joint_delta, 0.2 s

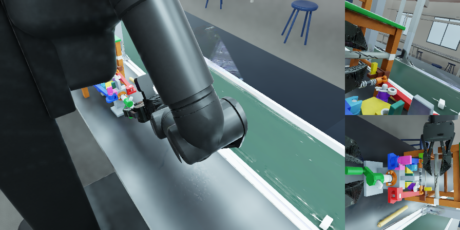R joints -13 -35 80 -96 -7 0 17, 123 120 86, -5 87 -48, 100 6 0, 32. L joints 58 29 -20 -106 -23 22 70, 109 381 151, 84 52 -17, 2 -34 -94, 27. Camera -169 -601 717, 42 62 -66, 83 -56 0

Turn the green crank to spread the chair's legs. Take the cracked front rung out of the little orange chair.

R503496502525503486500501 L503491508501488495490501
